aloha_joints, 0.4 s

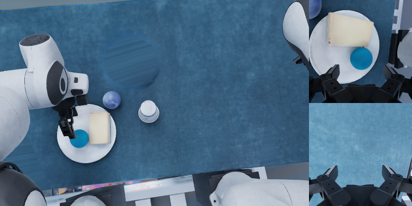R joints -7 -25 -13 -142 -6 118 28, 383 -401 302, 0 0 -100, -100 -1 0, 85. L joints 20 1 -21 -150 0 121 44, 296 246 98, -50 1 -87, -87 0 50, 85. Camera 125 10 994, 22 -3 -97, -15 -99 0
[0.348, 0.022, -0.358, -2.617, 0.009, 2.116, 0.765, 1.00, -0.120, -0.433, -0.235, -2.485, -0.112, 2.062, 0.489, 1.00]

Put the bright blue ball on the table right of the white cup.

[0.346, 0.063, -0.354, -2.663, 0.027, 2.201, 0.755, 1.00, -0.120, -0.433, -0.235, -2.485, -0.112, 2.062, 0.489, 1.00]
